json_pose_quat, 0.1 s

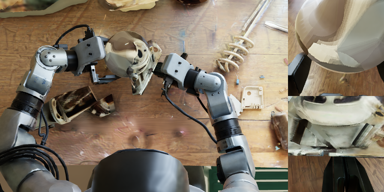R 298 -6 23, 33 87 -37, 92 -37 -7, 0. L 309 80 45, 15 -82 -55, -97 -22 6, 82. Camera 135 11 865, 11 -1 -99, 2 -100 1
{"right": {"position": [0.298, -0.006, 0.023], "rotation": [0.337, -0.696, -0.447, -0.450], "gripper": 0.000}, "left": {"position": [0.309, 0.080, 0.045], "rotation": [0.317, 0.698, -0.538, 0.351], "gripper": 0.082}}

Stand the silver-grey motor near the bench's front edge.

{"right": {"position": [0.305, -0.003, 0.054], "rotation": [0.340, -0.673, -0.450, -0.479]}, "left": {"position": [0.317, 0.073, 0.074], "rotation": [0.313, 0.680, -0.542, 0.383]}}
